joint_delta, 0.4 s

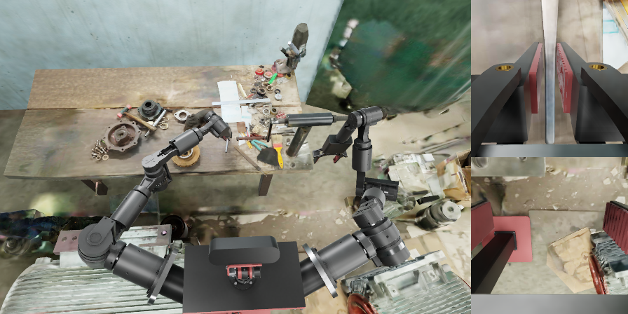R joints -69 61 127 -112 44 142 16, 450 -431 153, 3 1 -100, -2 -100 -1, 86. L joints 6 93 -24 -26 -70 63 -45, 671 30 37, 28 -19 -94, -14 -98 16, 12. Camera -136 30 1343, 47 -3 -88, -4 -100 1

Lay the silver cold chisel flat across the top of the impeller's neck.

L474501493520488519516488
